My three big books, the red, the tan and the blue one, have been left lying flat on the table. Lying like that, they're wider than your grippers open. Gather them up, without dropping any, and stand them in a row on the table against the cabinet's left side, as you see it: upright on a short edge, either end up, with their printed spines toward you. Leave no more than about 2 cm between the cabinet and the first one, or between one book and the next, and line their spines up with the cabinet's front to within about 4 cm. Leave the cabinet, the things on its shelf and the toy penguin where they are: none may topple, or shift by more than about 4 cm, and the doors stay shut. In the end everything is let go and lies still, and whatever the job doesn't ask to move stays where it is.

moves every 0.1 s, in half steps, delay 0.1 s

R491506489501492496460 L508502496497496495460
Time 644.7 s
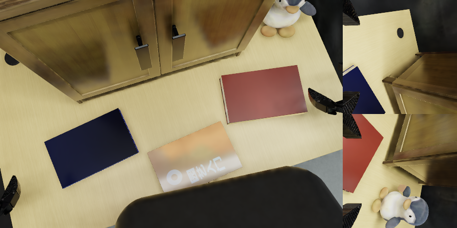C580 R600693309448559562578502563105e622619192 L394690249509557582599499489105e454632144

R484512480503486492460 L517506493496490488460
R465530453503470486460 L537510483491480476460
R451542433503456480460 L552516475488472466460e525472470
R442552420501448477460 L562516472485468461460e525468468
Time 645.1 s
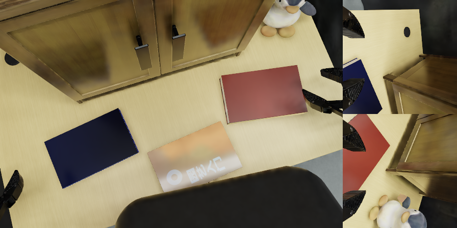C580 R594697302443563553563492577059e624617192 L400692246507559580598483505061e459632143

R441552417503446478460 L570524466482468458460
R440552415503446478460 L575520472485466457460
R440550415504448476467 L570518473486466460465e546494494
R439548418504448476481 L571518477487466462478e545492498
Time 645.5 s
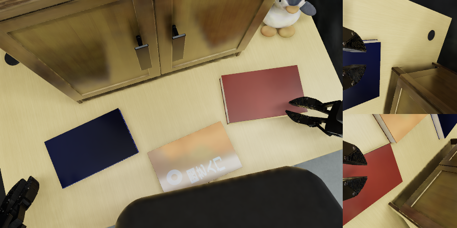C580 R582708285439573532526481595005e628614195 L415697240507566575584456531009e467629140

R437546418503446478495 L577526473485466461492
R436546420503446478500 L584528475486464460500
R435546417505446478500 L584528475486464460500e513454466
R439538429504452480500 L594534472484464461500e509448461
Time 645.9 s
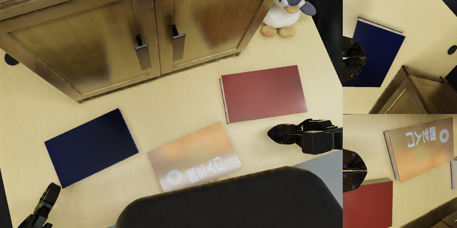C580 R571718269445583511484477596000e631613200 L431702236508571570557439555000e474625138

R445534437503458484500 L601540470482464460500
R461522460503472491500 L612540474482466458500
R473512472502482494500 L611540478482464458500e514458477
R489506488501492496500 L616540480480464460500e509462480
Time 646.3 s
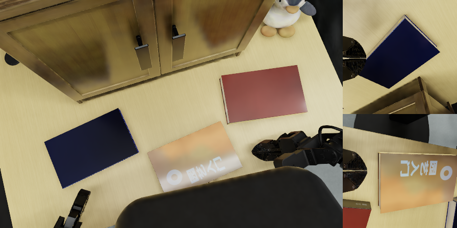C580 R563723259451587502462477590000e632614203 L450709232510576564522436573000e478617133

R492500497 L623542478480466460500
L628540483480466458500
L625542485480464460500e511490497
L616536488482470465500e503496499
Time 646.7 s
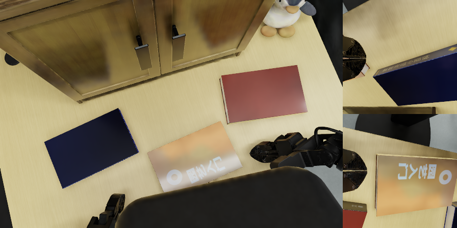C580 R563723259452588501461477589000e632614203 L473718229516581556483446583000e481613131

L608532485482476466500
L572522492487482477500
L546514501494488485500e487508500
L520506503498496493500e480506497
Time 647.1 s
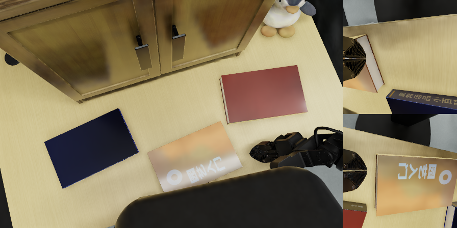C580 R562723259452588501461477589000e632614203 L488723227523583551463459583000e483613132

L511502499
hold
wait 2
R497520497 L503520503
R494540494 L505542504
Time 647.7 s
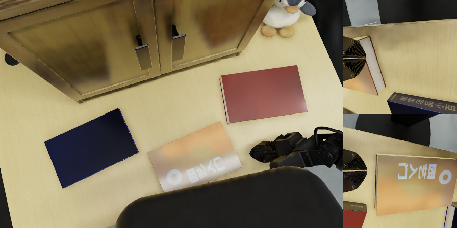C580 R562725259452588502461477589000e631616204 L489724227524583551463460584000e479615132

R492550493 L508552503e462536513
R489550494 L508552503e451536513
R487546494 L511546504
R488540492 L515540507
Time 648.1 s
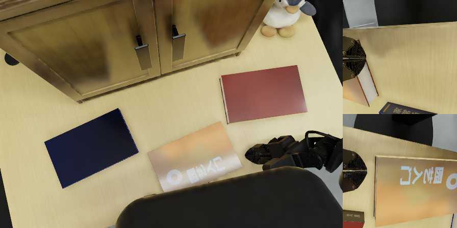C580 R560734258452588501461477589000e628621205 L491735227524583551463460584000e474621134

R482526492 L516526508e473524512
R478514491 L522514511e468518508
R474504489 L528504511
R474502489 L532502513
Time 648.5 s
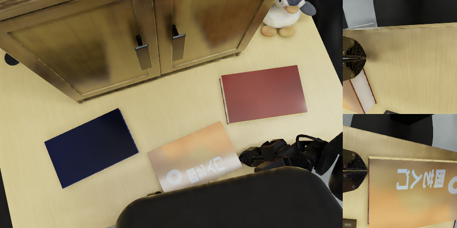C580 R557738256452588501461477589000e626624205 L494738229524583551463459584000e471625137

R482500492 L518502508e490508505
R484496492 L516496508e484506503
R485480495495500503500 L516478508497504495500
R484466497491500501500 L514464509492502493500
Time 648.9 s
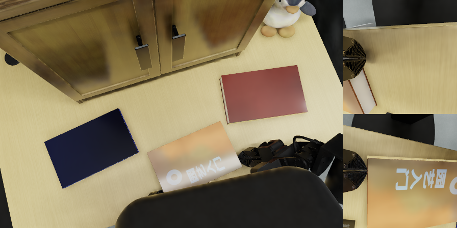C580 R557738256454589501461479590000e625624204 L494739229523585548464461585000e469626137

R479448506491500501500 L511446518487500489500
R478438509489500501500 L509436524483500488500e468504502
R473432516489500501500 L503430535483500488500e459514510
R475434523489498501500 L508428540484502486500
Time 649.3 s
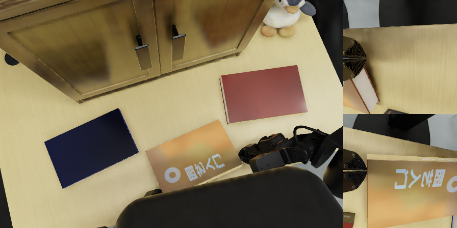C580 R555728258457590494461487591000e626624205 L493729230528589535462477589000e466626138

R473438529487498502500 L503432547484500484500
R469440536486500504500 L501434553484500484500e479542539
R465442543487500506500 L494438563488500485500e468550551
R463444549489498509500 L492438567490502486500
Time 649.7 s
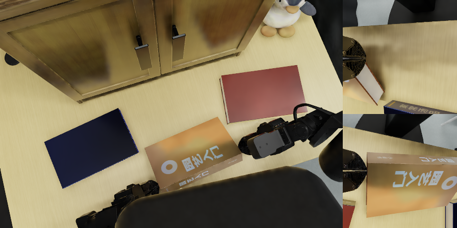C580 R552718265458589485461498592000e626627211 L490719237535591521460494591000e462633144

R461450559492498510500 L489446570494500487500
R460458563494498511500 L485454577500500487500
R470472540495498509500 L491468558503500492500e452528549
R468482538497498509500 L488480555504500495500e442522548
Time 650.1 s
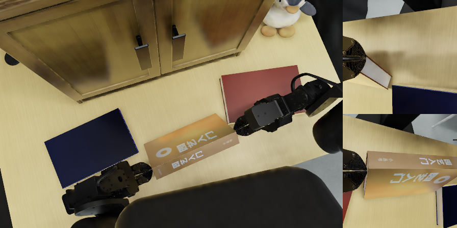C580 R548710277454587481461500592000e623632220 L486711249541589518459501591000e457641155

R470490539495498509500 L489484551504504495500
R469490542497500509500 L489486553504502495500
R476492522497500508500 L496492532
R478496516498498506500 L497496527e466504525
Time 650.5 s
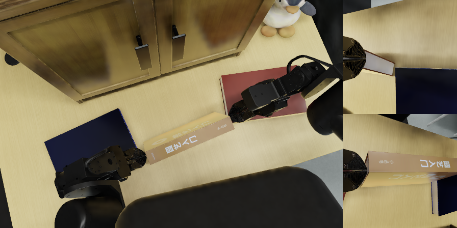C580 R544709285451585480461500592000e621635227 L482709257543589518460500592000e449645163

R480500516498498506500 L497498527e461504527
R480500516 L497498527
R482500511 L499500521
R483500507 L503500516
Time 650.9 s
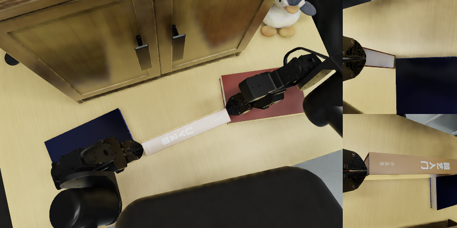C580 R542709289450584480461500592000e619637230 L480710262543588519460500591000e444646168

R484498503 L504498514e477498513
R486498504 L504498512501500496500e472496514
R486500504 L504498512
R486500504498498506500 L504498512
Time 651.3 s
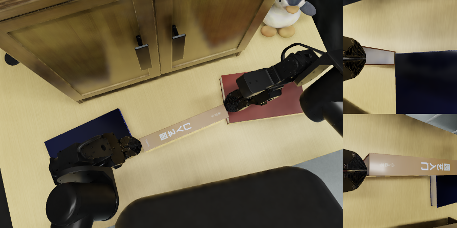C580 R541710291450584479461500592000e617638233 L479710264543588519459500591000e441646170

R487498502 L506498508
R488498498 L507498504e485498508
R489498494 L508498501e486496504
R490498492 L510496501
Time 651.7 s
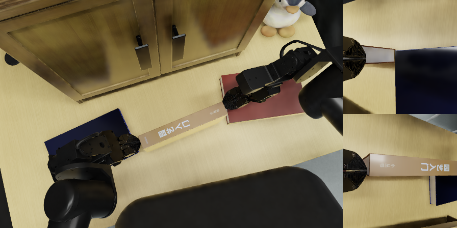C580 R541710292450584479461499592000e617638234 L479710265543588519459500591000e440646172

R490498492 L510496501
R490498492 L510496501
R490498492 L508496501
R490498492 L508496501
R490498492 L508496501
R490498492 L508496501
R490498492 L508496501
R490498492 L508496501
R490498492 L508496501
R490498492 L508496501
R503498497 L502498494503502499540
R514498503 L496498486503502497540
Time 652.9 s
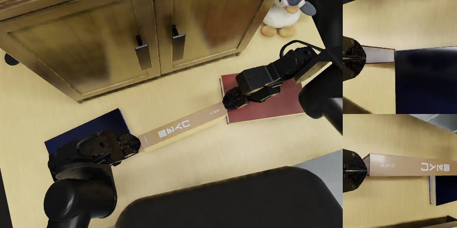C580 R541710292449584479461499592000e617638234 L479710265544588519460500592006e439645171

R521498507 L489498482501500496540
R528500511 L479502480498500499540
R535500514 L488504492499498502538e480490496
R542500514 L505504504500498500527e487498506
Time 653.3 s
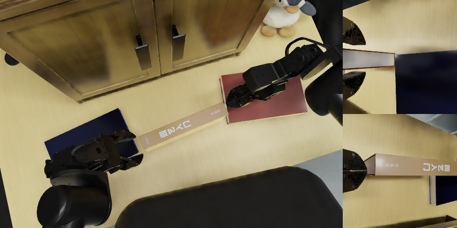C580 R545709294448583478460499592000e619636235 L478710263546587520460500592060e438645169

R548502514 L534502513500500500514
R554502514 L549500525500500500505
R535502509 L568500531
R516502503 L571502534
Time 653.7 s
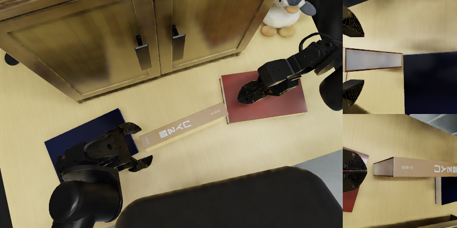C580 R554709297449583478460499592000e621634236 L488710267546586520460500592074e441647174

L573502533
L571502532
L553502524
L535502516
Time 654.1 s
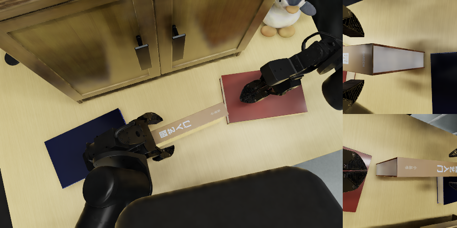C580 R554709297448583478460499592000e622634236 L503709273547586520461500592074e448651182

L510504508499498502460e493502521
L501504503499498502460e485500512
L491504501501500504460
L493502502499500502460
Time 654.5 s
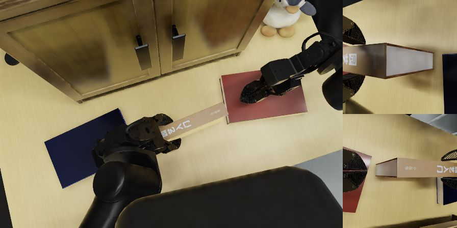C580 R554709297448583478460499592000e622634236 L505710274546586520460500592037e449652185

L492502499499498502463
L492502499499498502464
L494502498499500502464
L496502499
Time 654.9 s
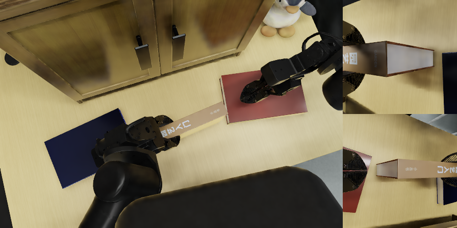C580 R554709297448583478460499592000e622634236 L505709274546586520460500592037e449652185

L496502499
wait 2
L498486499
L498472499
L484454499510504508490
L470438496520508515490
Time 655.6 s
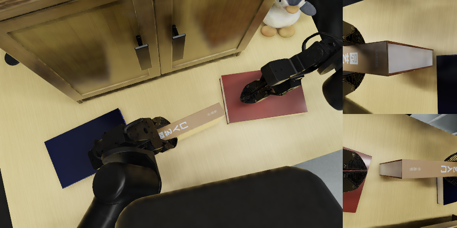C580 R554709297448583478460499592000e622634236 L501706272543588520461498592037e445651184

L449442487528514524490e431476479
L442454479532518530490e420466467
L434464476532520532490
L441466476532522532490
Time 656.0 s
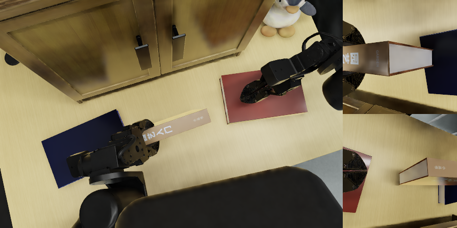C580 R554709297448583478460499592000e622634236 L487698270526590536474471592037e431644178

L439470473530524531490
L437470475530524529490
L437470475528526530490
L437470475525528532490
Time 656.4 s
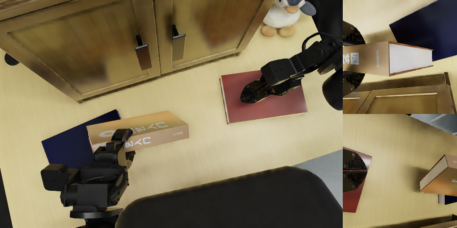C580 R554709297448583478460499592000e622634236 L472693265512585551498449586037e415630170

L439470475521530532490e433408473
L441468476521530532490e438404484
L443466481518530534490
L443468481516530535490
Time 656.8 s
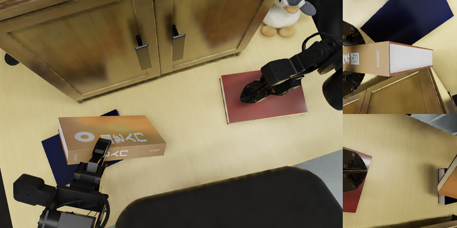C580 R554709297448583478460499592000e622634236 L458688259503579561530441575037e402612167

L450474485513530536490
L453480482511530537490
L458488482510528539490
L460492482508526540490
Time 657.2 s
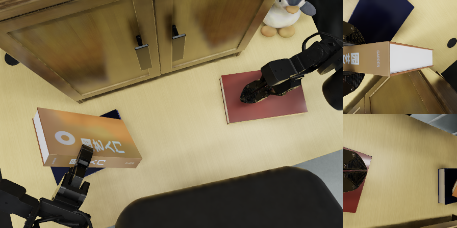C580 R554709297448583478460499592000e622634236 L447683256495573568560448561037e395598170

L465498486508524540490
L466500489507522542490
L470504494507520542490
L472508497509520543490
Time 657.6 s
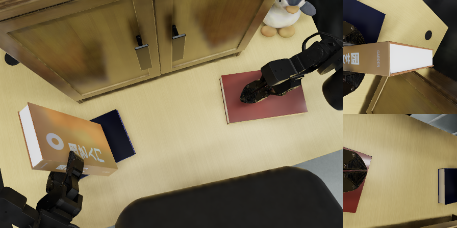C580 R554709297448583478460499592000e622634236 L439683253484567573582469547037e394595171

L472514510511518544490
L470520515510518541490
L470516534511514535490
L470512547511510529490
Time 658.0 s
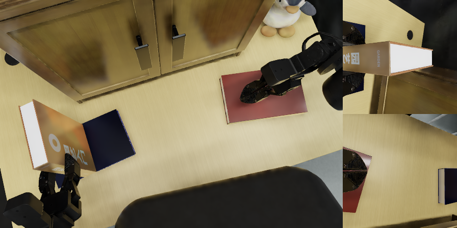C580 R554709297448583478460499592000e622634236 L433688255476557579594493534037e396599169

L480506542509508518490
L485500531507506511490
L494494519506502506490e507510492
L500492513e507508492
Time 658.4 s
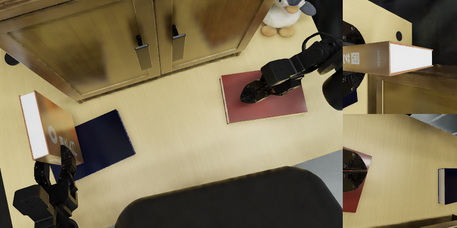C580 R554709297448583478460499592000e622634236 L429690260473551582595501531037e397603169

L502494507
L503496505
L503494505
L504494508
L503494505
